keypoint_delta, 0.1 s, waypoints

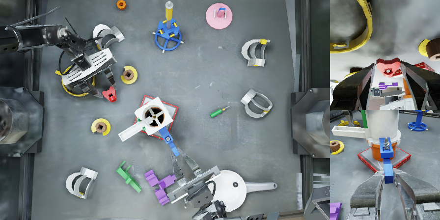R 33 648 -83, -49 25 84, 87 0 50, 13. L -173 689 100, 30 84 -45, 85 -3 52, 37. Camera 721, 0 100 6, 100 0 0

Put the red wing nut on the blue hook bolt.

R502487496507497504485498492 L494471506471507501534508542
